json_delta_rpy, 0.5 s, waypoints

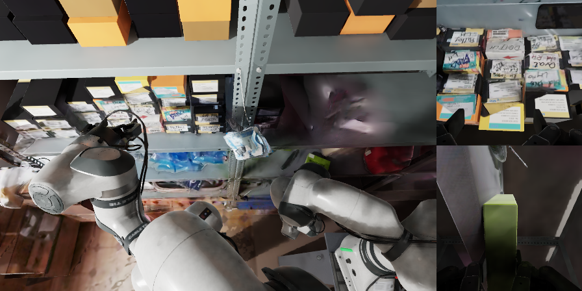R 384 -312 20, 85 -53 0, 1 0 100, 37. L 353 512 642, 83 -2 -56, 1 100 -2, 89. Camera -40 216 1252, 45 0 -89, 0 -100 0

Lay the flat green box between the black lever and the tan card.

{"right": {"position": {"x": -2.9, "y": 1.7, "z": -1.3}, "rotation": {"roll": -0.1, "pitch": -0.2, "yaw": 0.0}, "grip": 0.79}}
